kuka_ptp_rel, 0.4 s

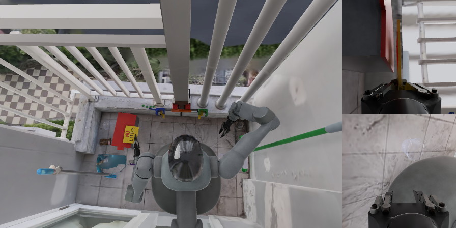R joints 38 48 -128 80 -120 -8 63, 264 -281 223, -56 35 -75, -83 -14 55, 44. L joints 95 -72 -33 -61 -115 5 62, 255 439 147, 98 18 -1, 1 0 100, 4. Camera -11 6 1834, 26 7 -96, 4 -100 -7

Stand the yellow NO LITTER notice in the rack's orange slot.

R: PTP_REL {A1 -1.81, A2 -0.46, A3 3.32, A4 -0.61, A5 5.80, A6 -1.71, A7 3.54}
R: GRIP(23.5)
L: PTP_REL {A1 4.22, A2 2.29, A3 -0.61, A4 -6.13, A5 1.35, A6 -0.64, A7 -0.16}
L: GRIP(0.0)
